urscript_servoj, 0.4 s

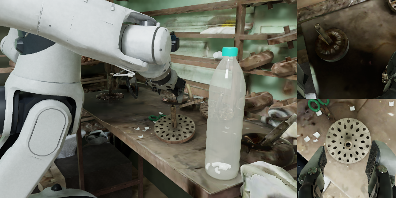R joints -154 -60 137 -126 -52 -48 11, 216 -345 154, 64 53 -56, 62 -78 -2, 60. L joints 109 -80 -122 -133 51 -30 -61, 356 347 208, 78 -22 -58, -27 -96 0, 120. Camera -205 -962 313, 48 85 -23, 87 -49 0
servoj([-2.6860, -1.0433, 2.3908, -2.2027, -0.9062, -0.8369, 0.1936]) # right
rq_move(128) # right
servoj([1.8982, -1.4019, -2.1371, -2.3207, 0.8960, -0.5287, -1.0677]) # left
rq_move(0) # left

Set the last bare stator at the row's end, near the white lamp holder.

servoj([-2.7580, -1.0018, 2.3936, -2.1727, -0.9780, -0.8266, 0.0616]) # right
